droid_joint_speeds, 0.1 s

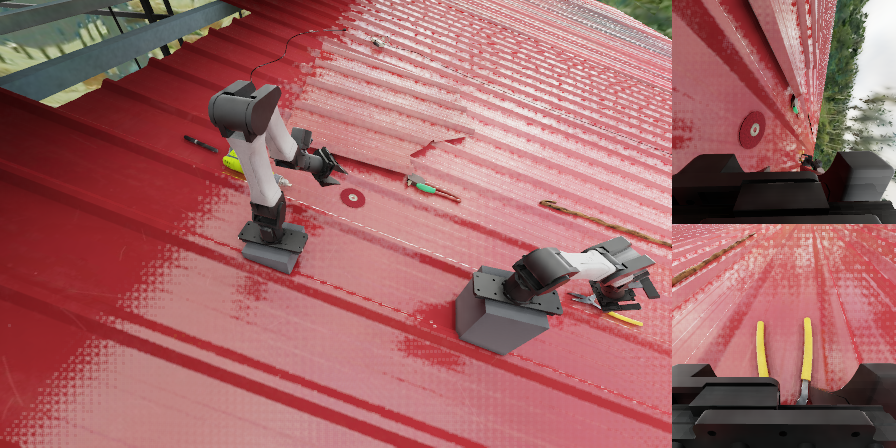R joints -59 201 149 2 12 21, 290 -842 -261, 15 -65 -75, -99 -14 -8, 74. L joints -2 86 20 26 31 -56, 289 199 120, 64 -54 -55, 29 -50 82, 46. Camera -421 19 717, 63 18 -75, 27 -96 0

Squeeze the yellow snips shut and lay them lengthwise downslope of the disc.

[-0.01, 0.00, -0.01, 0.01, -0.01, -0.01, 0.00, 0.00, 0.00, 0.00, 0.00, 0.00, 0.00, 0.39]
